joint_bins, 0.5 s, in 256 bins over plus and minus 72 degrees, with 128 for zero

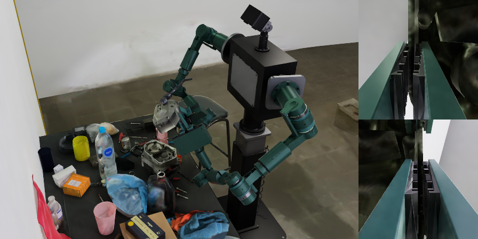R joints -54 94 4 -78 -104 72 -21, 375 56 455, 57 45 69, -82 27 50, 5. L joints 32 70 23 -75 96 100 -35, 397 113 460, 37 -41 83, 82 -27 -50, 5. Camera 866 1413 1391, -28 -78 -56, -94 34 0

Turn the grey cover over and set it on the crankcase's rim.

131 124 118 131 112 129 109 0 129 146 130 168 142 156 113 0
